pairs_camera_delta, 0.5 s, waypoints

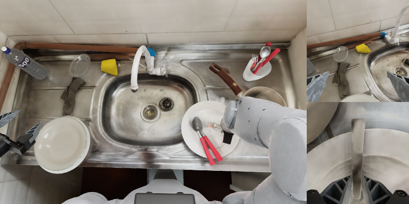R 287 104 790, 11 27 96, -28 93 -23, 10. L -370 52 579, 33 -59 74, 93 35 -13, 83. Camera 837, -6 -26 -97

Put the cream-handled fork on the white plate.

R: position x=-2 y=-2 z=-6 rotation rx=+0.0 ry=-0.2 rz=+0.0 grip=+17
